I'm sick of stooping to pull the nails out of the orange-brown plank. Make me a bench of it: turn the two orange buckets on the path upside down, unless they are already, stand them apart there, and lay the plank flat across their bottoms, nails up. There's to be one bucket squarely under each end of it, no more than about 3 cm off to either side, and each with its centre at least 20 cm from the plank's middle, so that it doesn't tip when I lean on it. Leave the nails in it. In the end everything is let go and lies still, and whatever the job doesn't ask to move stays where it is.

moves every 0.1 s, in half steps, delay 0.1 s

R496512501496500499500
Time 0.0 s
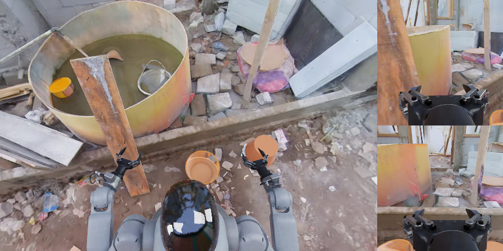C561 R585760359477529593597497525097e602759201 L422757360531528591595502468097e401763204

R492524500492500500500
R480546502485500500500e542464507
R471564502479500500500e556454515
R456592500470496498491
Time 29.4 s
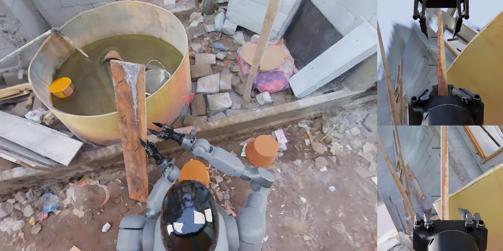C561 R442733385409483538527545585062e589759312 L426755376442437552526546585019e434793256

R424492526499502502487 L496494493
R430492525499500502492 L496494493
R438492522498500501490e436502523 L496494493
R441492519500500500494 L496494493
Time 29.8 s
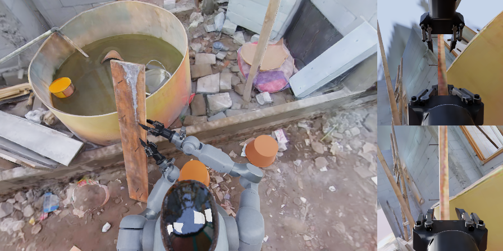C561 R429731390410482539527547584048e577760317 L426755376442437552526546585019e434793256

R456488515500500500494 L496494493
R470490513 L496494493
R485496506500500500460 L496494493
R494500502500498500460 L496494493
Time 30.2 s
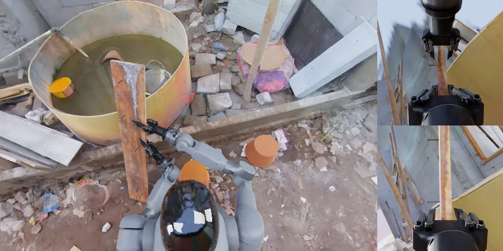C561 R423730393410481539527547584032e570759320 L426755376442437552526546585019e434793256

R499500498500498500468e504492505 L496494493
R500500500500500500482 L496494493
R500500500499500498482 L496494493
R500500500499500498482 L496494493
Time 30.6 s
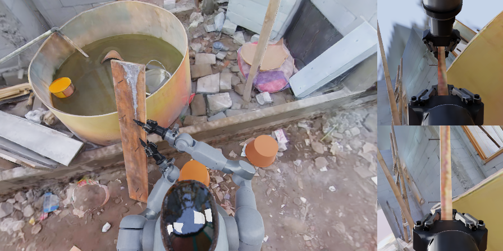C561 R422730393410481539527546584019e570758320 L426755376442437552526546585020e434793255

L496494493
L496494493
L498496494
L499496496
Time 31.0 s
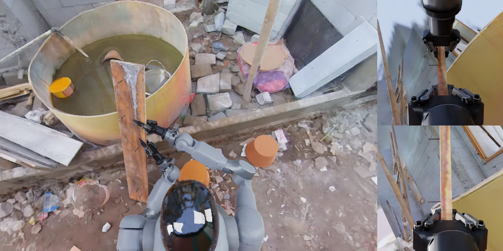C561 R422729392410482538526546585019e570758320 L426755376442436551525546585020e434793255

L499496496
L499496496
L499496496
L499496496
L499496496
L499496496502500499531
L499496496502500499531
L499498498502500499526
R495496491 L501500504500500500508
